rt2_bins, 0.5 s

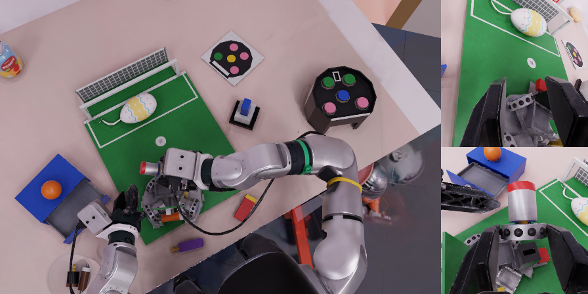R 328 28 158, 57 65 -50, 78 -61 10, 41. L 344 115 99, 81 -42 -41, -9 -78 61, 33. Camera 93 36 915, 27 -17 -95, -52 -85 0

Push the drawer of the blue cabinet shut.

0 126 116 121 100 146 191 255 125 152 101 180 143 174 152
